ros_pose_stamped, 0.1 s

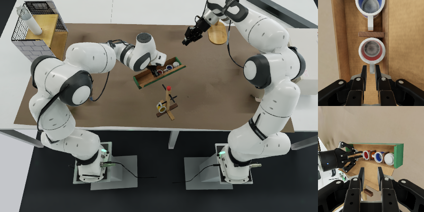R 593 -126 191, -31 64 -71, 30 -64 -71, 26. L 469 57 47, 7 -11 -99, -88 -47 0, 17. Camera -203 21 1079, 40 0 -92, 1 -100 0
right_pose: {position: {x: 0.5931, y: -0.1258, z: 0.1909}, orientation: {x: -0.902, y: -0.202, z: 0.087, w: 0.372}}
right_gripper: {position: 0.0257}
left_pose: {position: {x: 0.4687, y: 0.0569, z: 0.0470}, orientation: {x: 0.856, y: -0.512, z: 0.057, w: 0.032}}
left_gripper: {position: 0.0172}

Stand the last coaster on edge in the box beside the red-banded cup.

right_pose: {position: {x: 0.5931, y: -0.1259, z: 0.1909}, orientation: {x: -0.902, y: -0.202, z: 0.088, w: 0.372}}
right_gripper: {position: 0.0258}
left_pose: {position: {x: 0.4747, y: 0.0596, z: 0.0704}, orientation: {x: 0.856, y: -0.512, z: 0.056, w: 0.033}}
left_gripper: {position: 0.0170}
